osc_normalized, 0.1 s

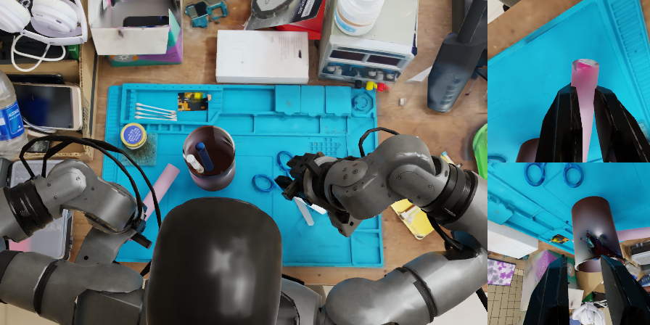R 203 -55 150, 28 47 -84, -81 58 5, 25. L 126 166 46, 1 0 -100, 43 90 0, 12. Camera 0 -13 955, 26 2 -97, 8 -100 0

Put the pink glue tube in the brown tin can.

[0.000, 0.000, 0.000, 0.000, 0.000, 0.000, 0.37, 0.009, -0.009, 0.011, -0.018, 0.012, 0.022, 1.00]
